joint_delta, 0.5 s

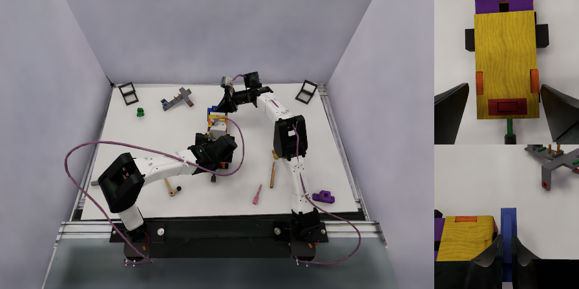R joints 17 145 126 -27 -62 -42, 523 -4 103, 6 94 -33, 100 -6 -1, 10. L joints -57 98 65 -19 -39 -35, 302 15 107, 80 -5 -60, -10 -99 -5, 93. Camera -184 -1 961, 51 1 -86, 0 -100 -1

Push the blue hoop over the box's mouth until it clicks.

R500500500499500500490 L491493444619459512501
